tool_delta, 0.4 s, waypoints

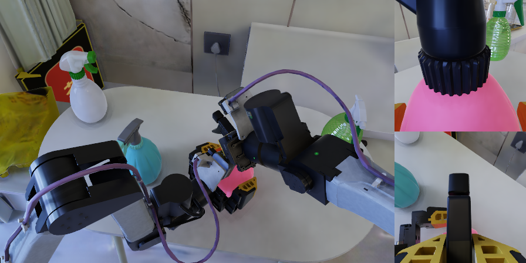R 67 640 392, -41 68 61, 83 -1 56, 16. L 80 741 384, 75 10 66, 66 0 -75, 92. Camera 819, 0 85 53, 100 0 0

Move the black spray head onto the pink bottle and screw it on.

R501498500500501500484 L482499501501496500501
